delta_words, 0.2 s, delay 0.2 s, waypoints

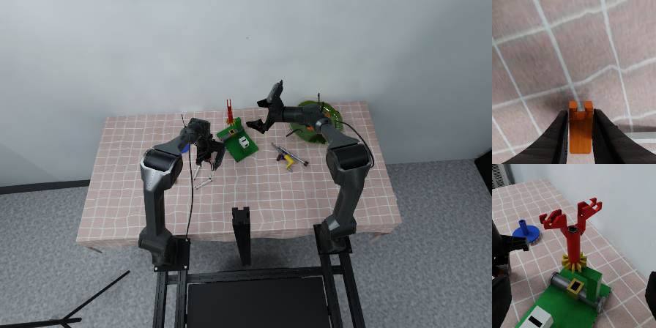R 21 800 632, -84 42 36, 40 1 92, 100. L -184 979 542, -3 100 0, -27 -1 -96, 16. Camera 1011, -2 89 46, 100 2 0

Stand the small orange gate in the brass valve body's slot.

R right 1 tipaway 0 L right 4 down 16 near 5 tipnear 1 close 16
